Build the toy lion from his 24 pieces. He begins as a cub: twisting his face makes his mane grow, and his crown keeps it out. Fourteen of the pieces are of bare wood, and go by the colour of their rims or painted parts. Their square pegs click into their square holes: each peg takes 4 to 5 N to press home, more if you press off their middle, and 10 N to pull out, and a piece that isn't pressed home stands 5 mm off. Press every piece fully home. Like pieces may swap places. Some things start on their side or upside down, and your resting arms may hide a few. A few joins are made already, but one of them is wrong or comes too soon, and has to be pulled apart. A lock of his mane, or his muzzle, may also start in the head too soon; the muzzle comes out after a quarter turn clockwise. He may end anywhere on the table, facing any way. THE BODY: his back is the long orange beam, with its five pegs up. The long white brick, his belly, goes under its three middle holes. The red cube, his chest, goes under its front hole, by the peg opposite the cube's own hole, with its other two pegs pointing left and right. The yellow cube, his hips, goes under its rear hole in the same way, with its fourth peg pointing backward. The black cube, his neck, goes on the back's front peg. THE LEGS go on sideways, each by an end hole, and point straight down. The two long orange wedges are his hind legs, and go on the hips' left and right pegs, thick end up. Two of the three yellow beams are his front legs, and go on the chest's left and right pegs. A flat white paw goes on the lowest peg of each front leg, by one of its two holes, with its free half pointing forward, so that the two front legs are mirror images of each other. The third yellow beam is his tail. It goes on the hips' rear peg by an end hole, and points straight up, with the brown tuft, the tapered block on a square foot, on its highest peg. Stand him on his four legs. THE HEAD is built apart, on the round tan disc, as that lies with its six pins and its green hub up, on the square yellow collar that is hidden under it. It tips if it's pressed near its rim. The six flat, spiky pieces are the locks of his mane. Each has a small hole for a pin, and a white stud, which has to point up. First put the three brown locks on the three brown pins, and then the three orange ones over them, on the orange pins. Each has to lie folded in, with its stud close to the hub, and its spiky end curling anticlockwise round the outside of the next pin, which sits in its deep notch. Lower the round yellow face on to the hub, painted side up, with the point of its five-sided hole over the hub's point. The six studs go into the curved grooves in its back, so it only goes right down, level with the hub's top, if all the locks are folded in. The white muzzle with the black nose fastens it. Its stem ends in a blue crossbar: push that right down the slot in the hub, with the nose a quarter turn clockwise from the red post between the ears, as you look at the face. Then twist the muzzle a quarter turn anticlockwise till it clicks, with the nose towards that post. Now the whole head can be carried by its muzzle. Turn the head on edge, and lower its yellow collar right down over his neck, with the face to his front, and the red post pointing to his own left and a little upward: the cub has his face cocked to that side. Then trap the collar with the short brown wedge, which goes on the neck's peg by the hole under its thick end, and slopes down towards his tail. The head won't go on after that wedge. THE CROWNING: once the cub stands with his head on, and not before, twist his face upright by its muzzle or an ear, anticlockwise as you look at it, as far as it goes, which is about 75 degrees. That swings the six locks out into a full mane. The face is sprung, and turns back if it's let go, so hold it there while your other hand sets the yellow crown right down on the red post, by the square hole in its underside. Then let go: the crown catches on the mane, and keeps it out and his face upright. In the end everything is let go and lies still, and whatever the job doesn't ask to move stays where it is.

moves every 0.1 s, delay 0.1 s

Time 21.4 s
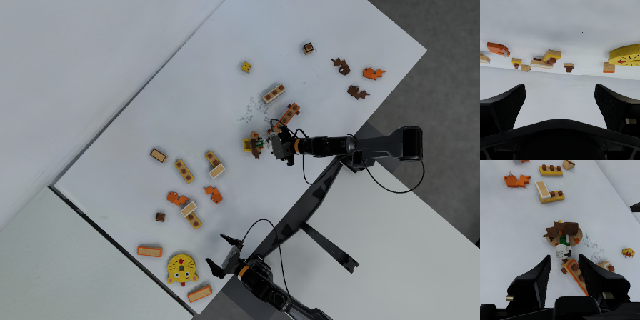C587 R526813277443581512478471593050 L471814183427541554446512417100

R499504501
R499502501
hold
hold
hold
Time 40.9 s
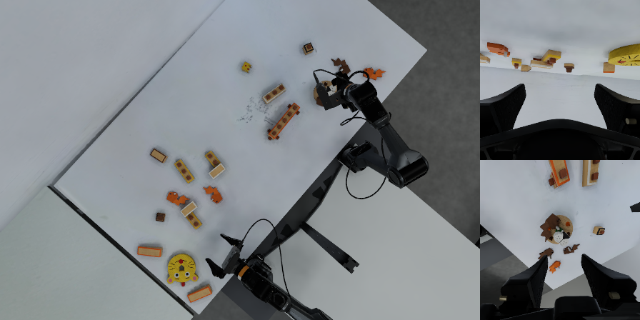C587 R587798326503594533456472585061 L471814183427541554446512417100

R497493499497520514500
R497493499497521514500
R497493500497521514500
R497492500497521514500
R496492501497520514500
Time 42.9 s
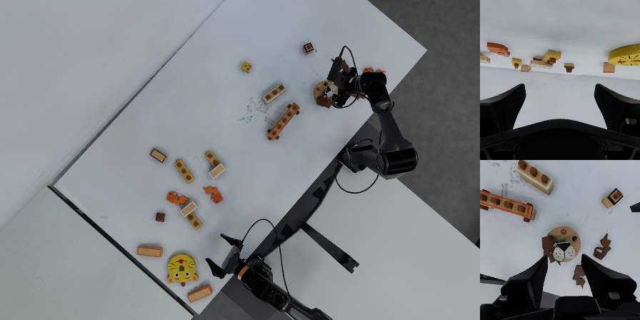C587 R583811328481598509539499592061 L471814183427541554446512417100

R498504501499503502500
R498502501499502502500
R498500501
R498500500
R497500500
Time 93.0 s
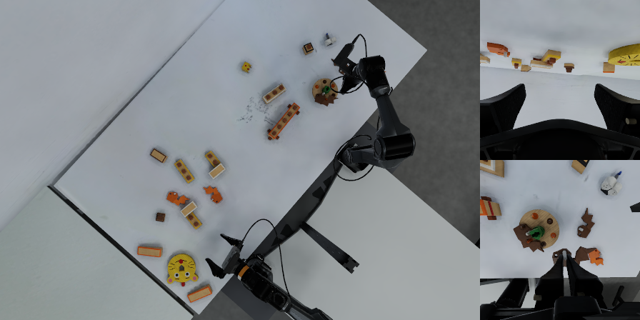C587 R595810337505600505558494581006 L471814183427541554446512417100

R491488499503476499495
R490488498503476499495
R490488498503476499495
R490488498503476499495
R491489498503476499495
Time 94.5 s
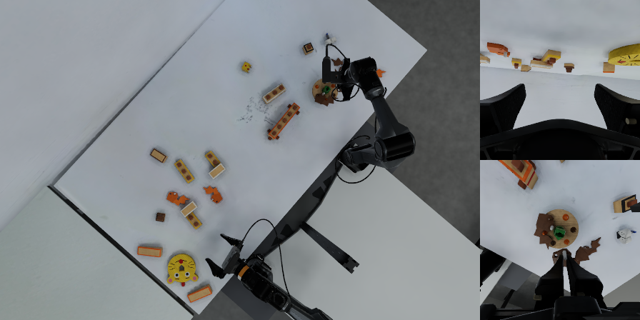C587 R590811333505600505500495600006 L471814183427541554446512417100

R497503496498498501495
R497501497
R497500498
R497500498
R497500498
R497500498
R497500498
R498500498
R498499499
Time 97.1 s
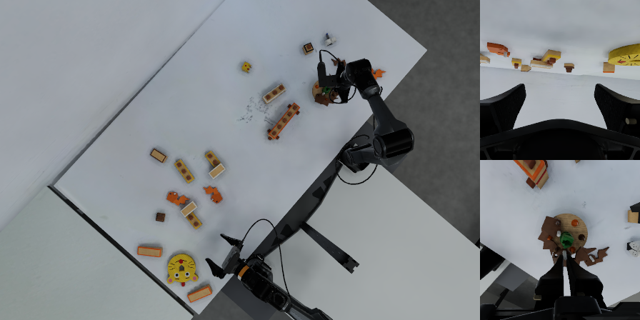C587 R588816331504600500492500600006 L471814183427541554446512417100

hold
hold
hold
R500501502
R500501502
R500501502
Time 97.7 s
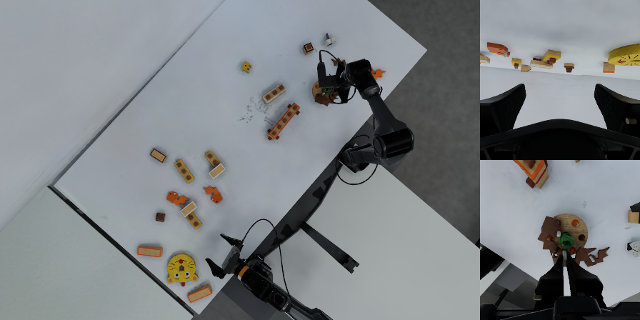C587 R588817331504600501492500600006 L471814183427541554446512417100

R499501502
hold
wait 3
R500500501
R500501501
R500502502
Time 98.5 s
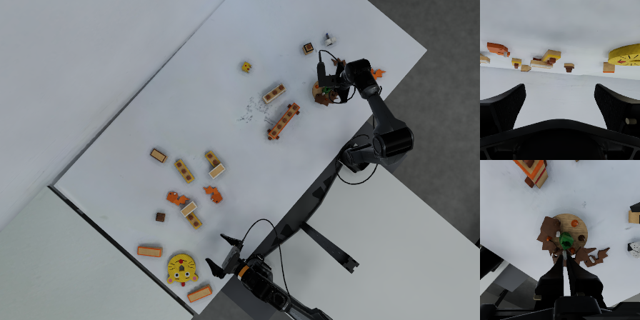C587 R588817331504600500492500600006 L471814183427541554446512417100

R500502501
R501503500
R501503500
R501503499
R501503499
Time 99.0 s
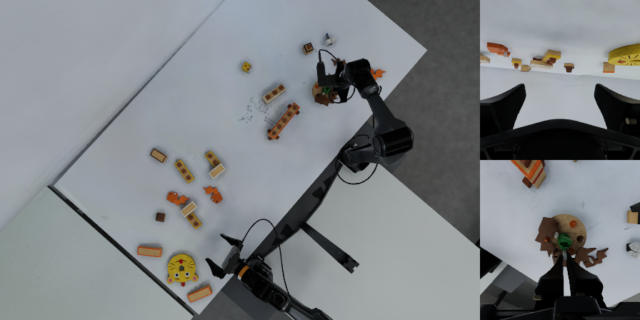C587 R587818332503600501492499600006 L471814183427541554446512417100

R501504499
R501504499
R501504499
R501505499
R501505498
R501504498
R501504499
R501504499
R501504498
R501504498
R501504498
R501504498
R501504499
R501502499
R501500499
R501498499
R501496499
R500494499
R500492500
R500490501
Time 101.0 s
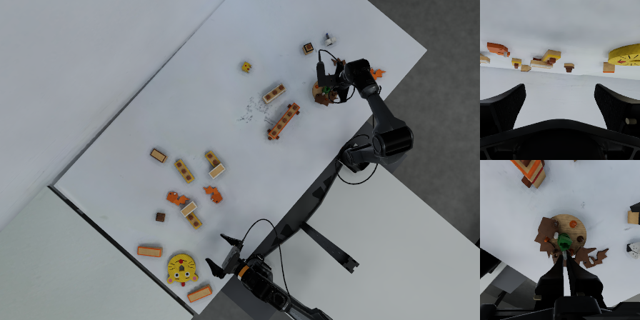C587 R587818332503600501492499600006 L471814183427541554446512417100

R500489501
R500489501
R501489500501500500495
R501492500
R501495499
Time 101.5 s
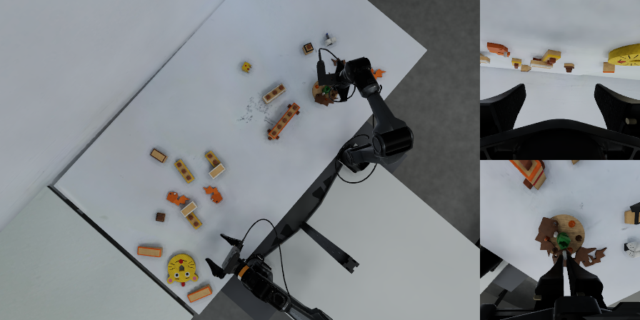C587 R587816332503600501491499600006 L471814183427541554446512417100

R501496499
R502498499500500500495
R502499498
R502500497
R502501498
R502500498
R501500499
hold
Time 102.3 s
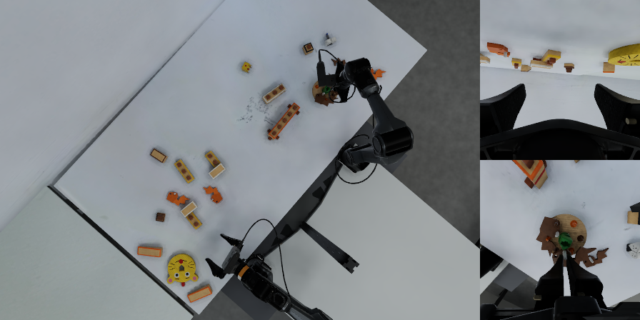C587 R588817332504600500491500600006 L471814183427541554446512417100

hold
hold
R501498500
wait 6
R501500500
hold
R501502500
R501502499500501500495
R500503500
R500503500
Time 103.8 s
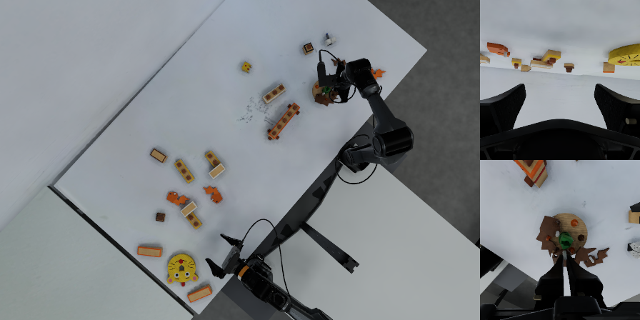C587 R588817331504600500491500600006 L471814183427541554446512417100

R500503500
R500503500
R500503500
R500504500
R500504500
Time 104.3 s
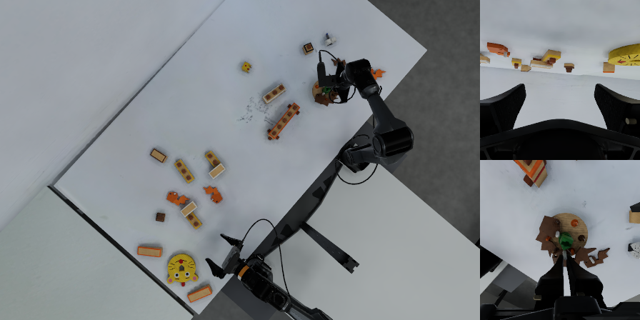C587 R588818331503600500491500600006 L471814183427541554446512417100

R500504500
R500504501
R500503501
R500503500
R500503500
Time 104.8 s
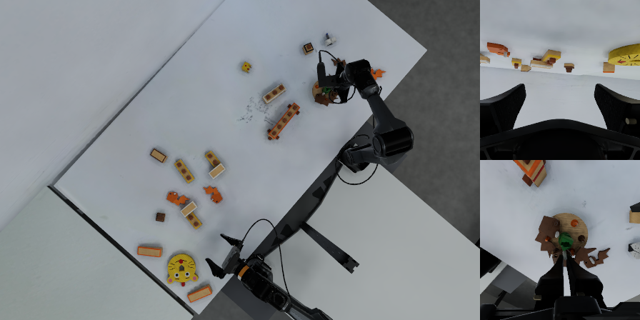C587 R588819331503600501491499600006 L471814183427541554446512417100

R500503500
R500502500
R500502500
R500502500
R500502500
R500502500
R500502500
R500502500
R500502500
R500502500
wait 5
R500501500
R500503500
R500504500
R499505500
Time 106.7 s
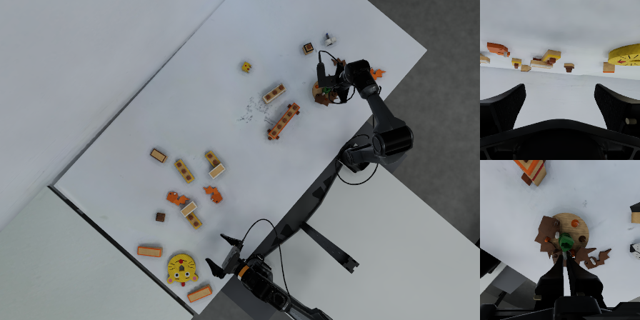C587 R588820331503600501492500600006 L471814183427541554446512417100

R499505500
R500505500
R499503500499498500495
R499502500499495500495
R499501500500495500495
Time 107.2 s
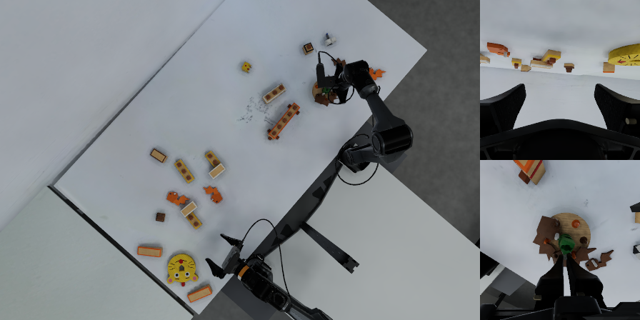C587 R588822331504600500491500600006 L471814183427541554446512417100

R499501500500496500495
hold
hold
hold
hold
R499500500500498500514
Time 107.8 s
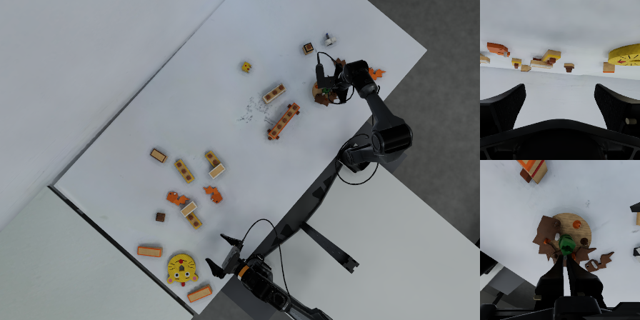C587 R588822331503600500489501599006 L471814183427541554446512417100

R499500500500499500510
R499500500500499500505
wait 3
R500485500501500500500
R500471501503501501500
R500463503506503502500
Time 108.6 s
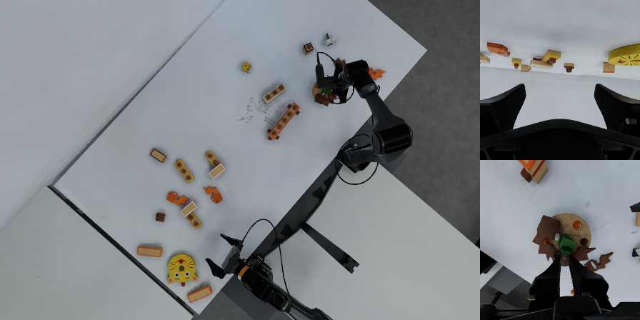C587 R588821332503600500488500599015 L471814183427541554446512417100

R500461503508506503500
R501471504506512502510
R502480505504518502510
R503488506502522502505
R504492506501524501500
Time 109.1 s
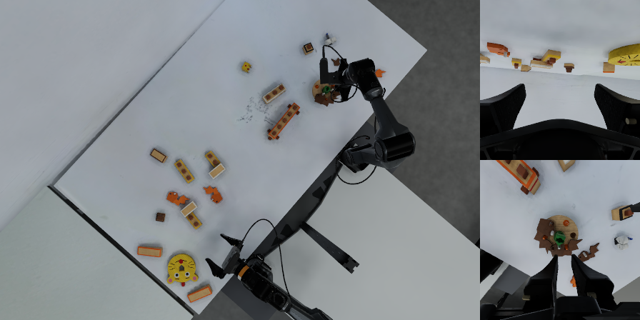C587 R587811334501600507499493600024 L471814183427541554446512417100

R505493507501525501500
R506494507500526501500
R506496508500526501500
R506497508500526501500
R506497507499525501500
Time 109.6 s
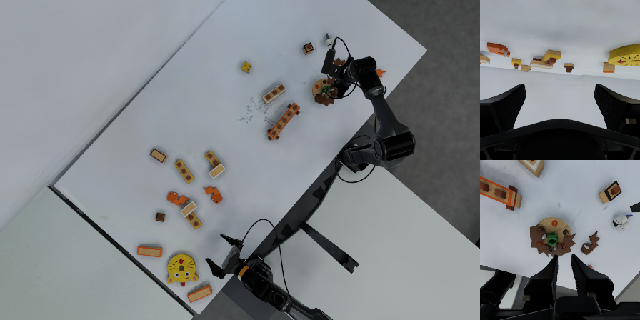C587 R587810336501600506532494595024 L471814183427541554446512417100

R506497507499525501500
R506497507499525501500
R506497508500526500500
R507497507500526500500
R507497507500525500500
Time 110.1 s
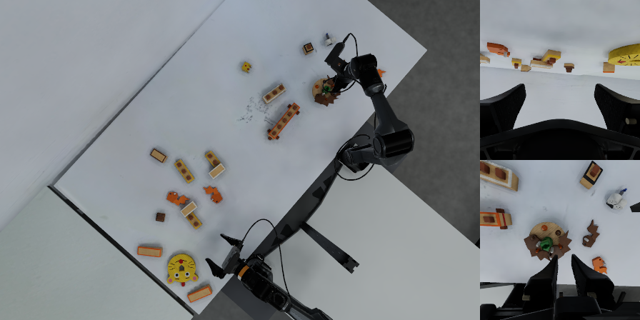C587 R587811339501600504561496579024 L471814183427541554446512417100

R508497507500525500500
R508497508500525500500
R508496508500525500500
R508496508500525500500
R508497508500525500500
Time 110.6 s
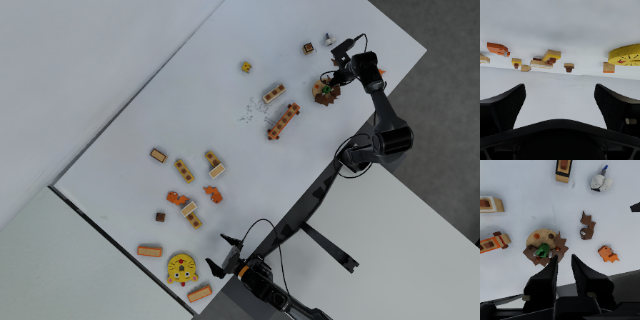C587 R588811341501600502584498554024 L471814183427541554446512417100

R508497508500525500500
R508497507500525500500
R508497507500525500500
R508497507500525500500
R508497507500525500500
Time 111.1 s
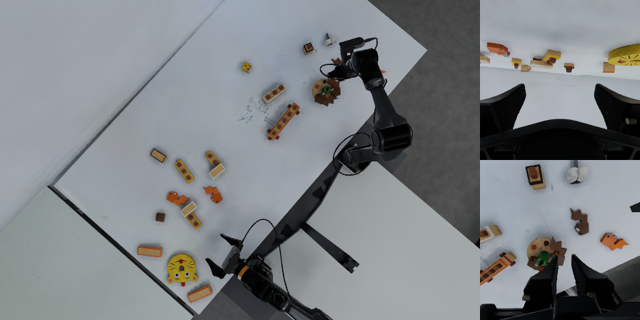C587 R589812345500600500598500521024 L471814183427541554446512417100

R508497507501525500500
R508497507501525500500
R508497508501526500500
R508497509501526500500
R508497509501525500500
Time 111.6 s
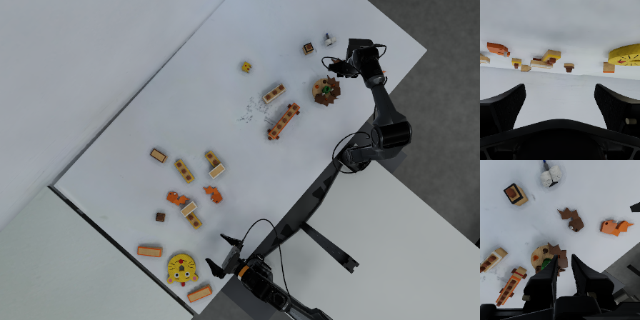C587 R591812347499600500600501491024 L471814183427541554446512417100

R508497509501525500500
R508497509501525500500
R509497508501525500500
R509497508501525500500
R509497508501525500500
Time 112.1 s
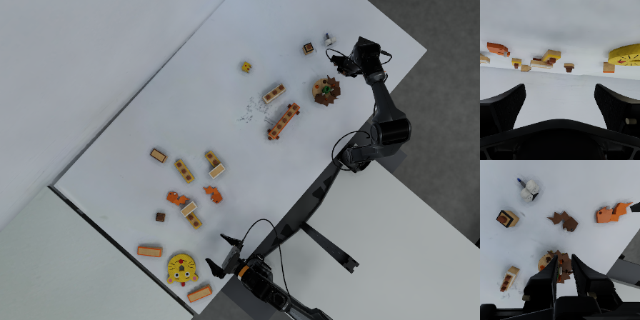C587 R593813350497600500590503456024 L471814183427541554446512417100

R508497508501525500500
R508497508501525500500
R509497508501525500500
R509497508501525499500
R509497508501525499500
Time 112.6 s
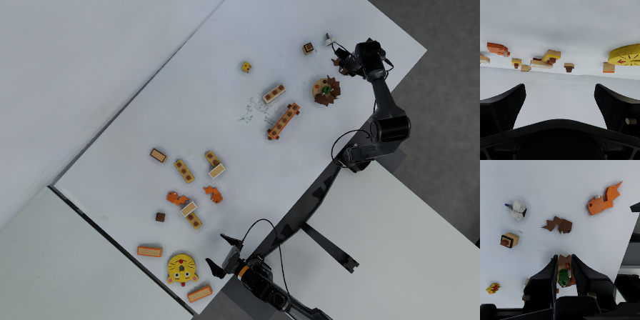C587 R595813353496600500573503431024 L471814183427541554446512417100

R509497508501525500500
R509497508502525500500
R509497508502525500500
R508497508502525500500
R509497508502525500500
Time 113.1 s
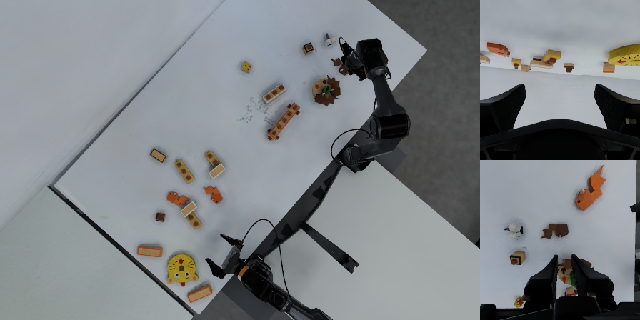C587 R597814355495600502546504411024 L471814183427541554446512417100

R509498509502525499500
R509498509501525499500
R509501509501524499500
R509504508500523499500
R508507506499516499500
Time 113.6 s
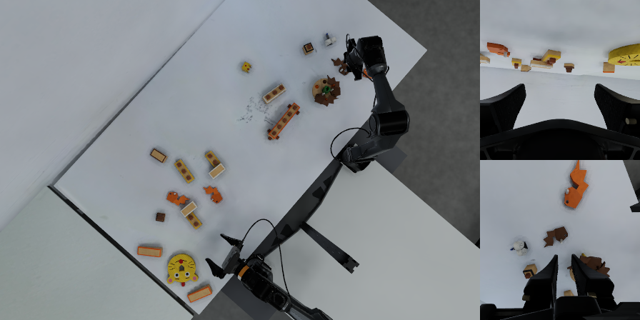C587 R599815357495600503515503401024 L471814183427541554446512417100

R506508505499510499500
R506508505499505498500
R505507504499504498500
R505507503499504498500
R505506503500503498500
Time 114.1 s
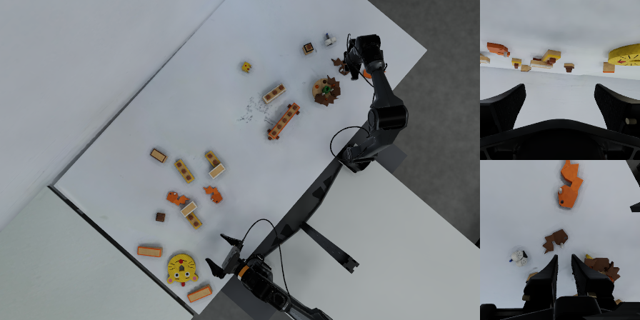C587 R600820358496600500504500400024 L471814183427541554446512417100

R505506502500503498500
R505505501499502498500
R506503500499502498500
R505501500
R505500500
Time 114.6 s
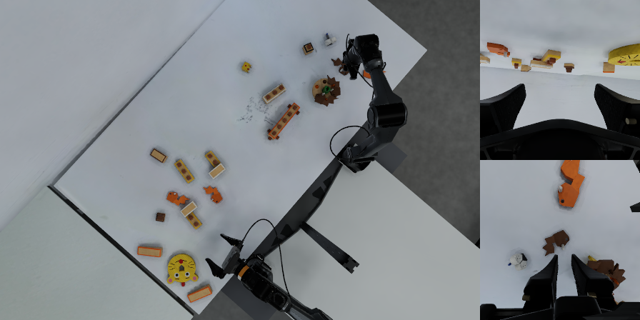C587 R600822359496600500502500400024 L471814183427541554446512417100

R505499500
R505499500
R505499500
R505499500
R505499500
R505499500
R505499500
R504499500
R502499500
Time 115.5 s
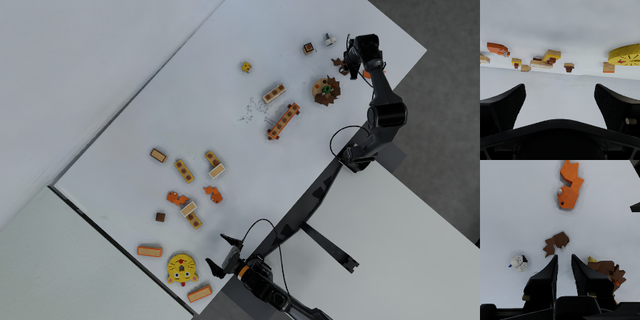C587 R601822359497600500501500400024 L471814183427541554446512417100

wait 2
R501508500500501500500
R502515500500502500500
R502519500500503500500
R501517501
R501513501
R501511501
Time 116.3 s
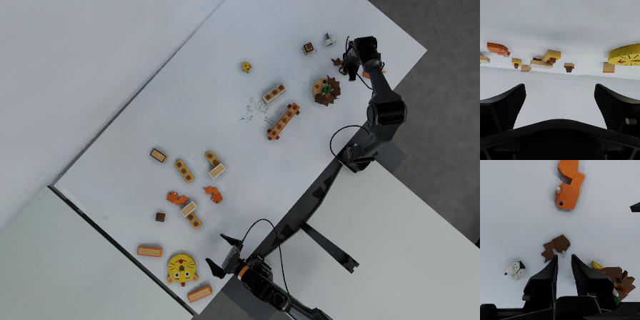C587 R602827359497600499499499400024 L471814183427541554446512417100

R500508500
R500508500
R500508500
R500507500
R500507500
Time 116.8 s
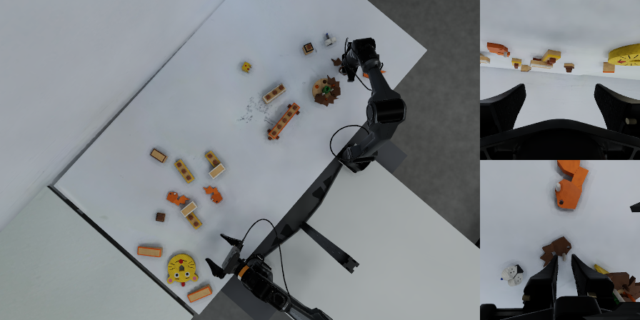C587 R602830359497600500498500400024 L471814183427541554446512417100

R500508500
R500506500
R500504499
R500502499
hold
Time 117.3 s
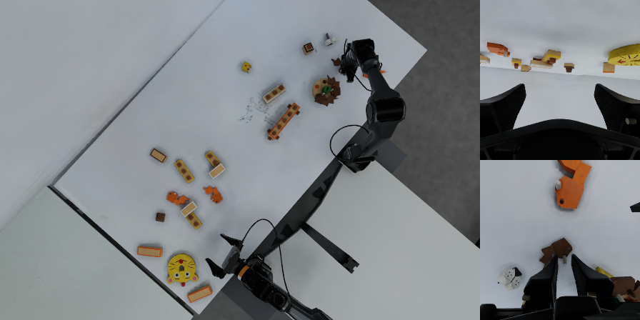C587 R602832359497600500498500400024 L471814183427541554446512417100

hold
hold
hold
hold
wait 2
R500500500500500500476
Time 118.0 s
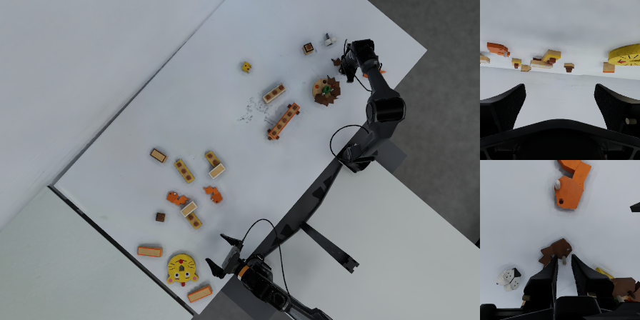C587 R602832359497600500498500400024 L471814183427541554446512417100

R500499500500500500476
R500499500500500500489
R500500500500500500495
R500500500500500500495
R500500500500500500495
R499487500500498500495
R497475500501497500495
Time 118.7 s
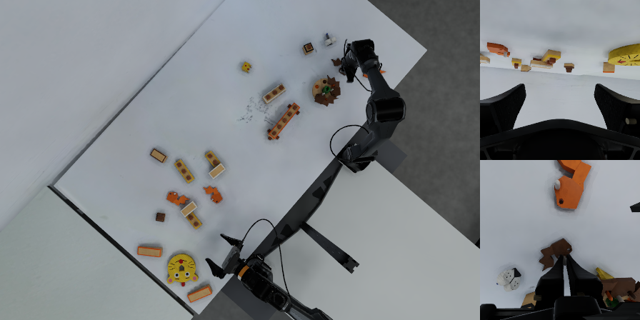C587 R602832359497600499498499400005 L471814183427541554446512417100

R493467500502491500495
R488464501504485500495
R484468499505480500495
R482471499505477500495
R482472498506476500495
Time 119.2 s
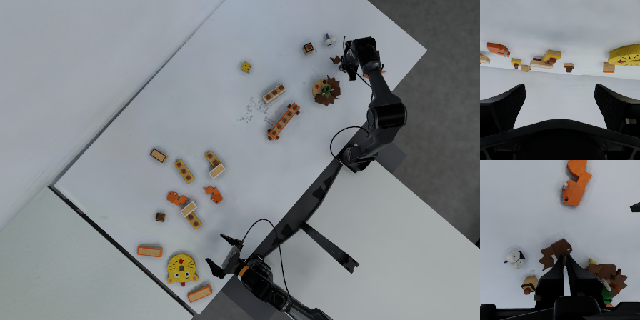C587 R598823358497600502512502401005 L471814183427541554446512417100

R482472498506475499495
R482472497506475499495
R482472497506475499495
R483472496507475499495
R483471495507475499495
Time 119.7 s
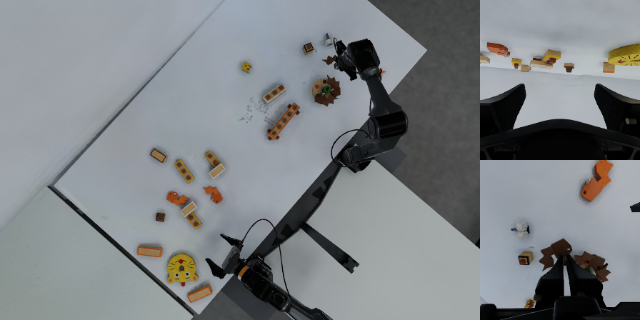C587 R590813357496600508546509412005 L471814183427541554446512417100

R483472494507476499495
R483473493506476499495
R483478493505476498495
R483481493504475497495
R483487493503475497495
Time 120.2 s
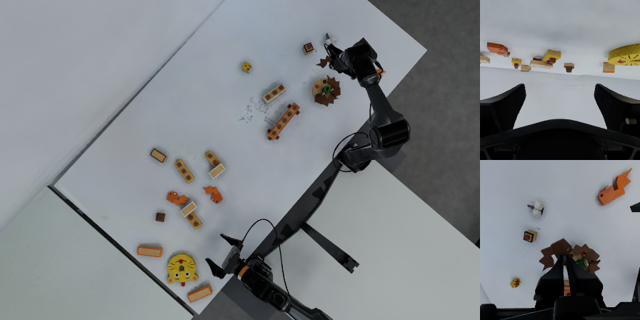C587 R583806354494599513569513429005 L471814183427541554446512417100

R484490493502475497495
R484492492501475497495
R484492491501475496495
R484492491501475496495
R484492491501475497495
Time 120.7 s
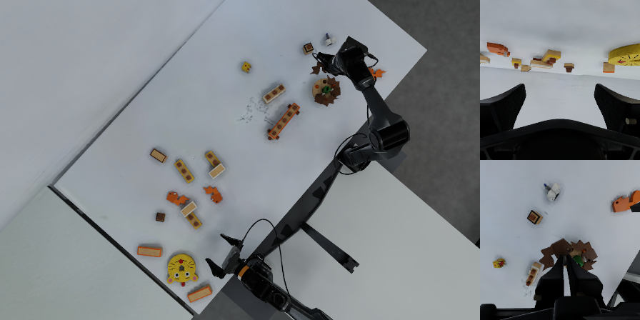C587 R576805350495599511589509456005 L471814183427541554446512417100

R485492492501475497495
R485492491501475497495
R485493491500475497495
R486494490500476497495
R494500490498480497495
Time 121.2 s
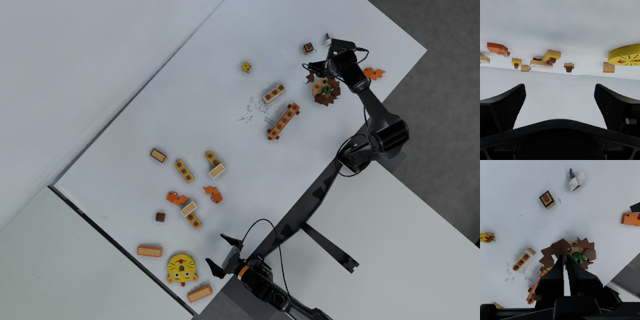C587 R570805345497600508599504487005 L471814183427541554446512417100

R500506491496485497495
R503507492496490497495
R505508493496494498495
R506509494496497499495
R506508495496498499495
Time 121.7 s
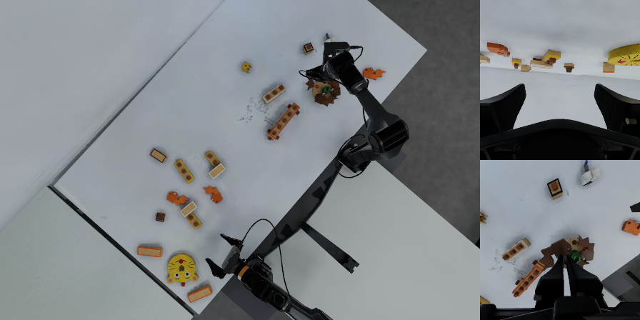C587 R570807342499600504600500503005 L471814183427541554446512417100

R505507495496498499495
R504507496496498499495
R504507495495499499495
R504506495496499500495
R502504496497499500495
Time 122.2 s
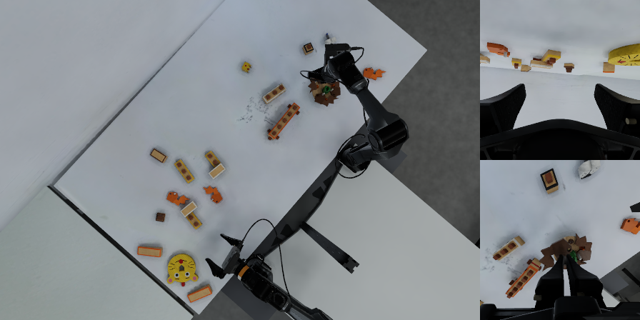C587 R573810341502600500600498504005 L471814183427541554446512417100

R500502497
R498501498
R498501498
R498501498
R499500498
R499500498
R499500498
R499500498
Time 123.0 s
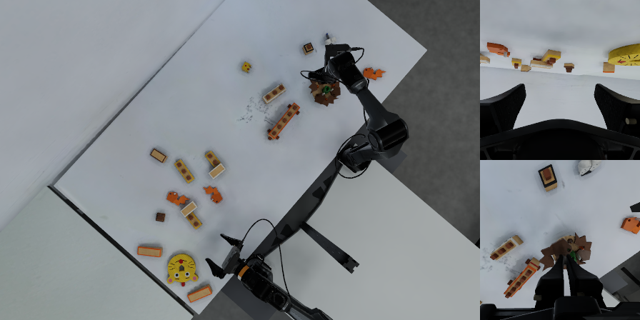C587 R573811340502600499600498505005 L471814183427541554446512417100

hold
hold
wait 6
R502503502
R505506502500500501495
R504506502
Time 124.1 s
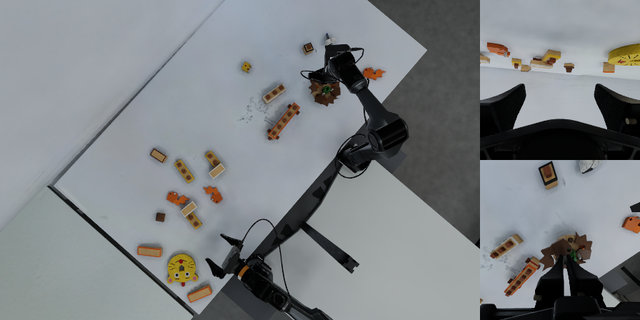C587 R574811340502600498600498505005 L471814183427541554446512417100

R504506502
R503506503500500501495
R503506504
R502507503
R501507503
